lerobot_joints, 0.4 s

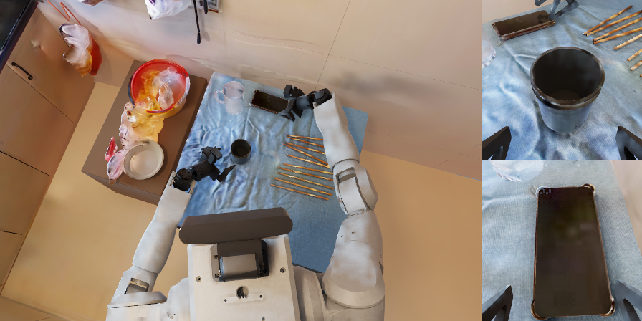R joints -36 -25 28 43 1 -5 61, 744 -244 40, 32 66 -68, 89 -45 -2, 89. L joints -4 23 -22 -103 3 24 36, 505 26 100, 47 -74 -48, -85 -53 0, 89. Camera 78 -6 1330, 32 -2 -95, -10 -99 -1
{"right_j1.pos": -36.5, "right_j2.pos": -24.8, "right_j3.pos": 28.1, "right_j4.pos": 43.2, "right_j5.pos": 0.6, "right_j6.pos": -4.7, "right_j7.pos": 60.5, "right_grip.pos": 99, "left_j1.pos": -3.5, "left_j2.pos": 22.9, "left_j3.pos": -22.3, "left_j4.pos": -102.7, "left_j5.pos": 2.6, "left_j6.pos": 23.8, "left_j7.pos": 35.9, "left_grip.pos": 99}

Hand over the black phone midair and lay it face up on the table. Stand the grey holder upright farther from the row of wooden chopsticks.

{"right_j1.pos": -36.9, "right_j2.pos": -24.5, "right_j3.pos": 28.0, "right_j4.pos": 42.9, "right_j5.pos": 0.6, "right_j6.pos": -3.8, "right_j7.pos": 60.5, "right_grip.pos": 98, "left_j1.pos": -3.1, "left_j2.pos": 22.6, "left_j3.pos": -22.7, "left_j4.pos": -102.7, "left_j5.pos": 2.7, "left_j6.pos": 24.6, "left_j7.pos": 35.9, "left_grip.pos": 100}
